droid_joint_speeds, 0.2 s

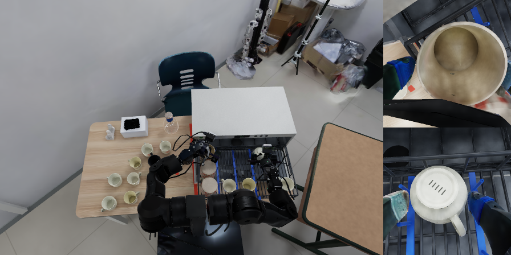R joints -9 54 -7 77 56 0 -15, 325 -366 126, 76 -9 -64, -11 -99 0, 64. L joints -57 0 71 67 -51 27 71, 341 -72 161, 28 -19 -94, -55 -83 0, 91. Camera -129 16 1263, 50 -2 -87, -7 -100 -2

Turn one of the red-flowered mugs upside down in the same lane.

[0.01, 0.00, 0.00, 0.00, 0.00, 0.00, 0.00, 0.75, 0.01, 0.01, 0.01, 0.02, 0.03, -0.01, 0.00, 0.00]
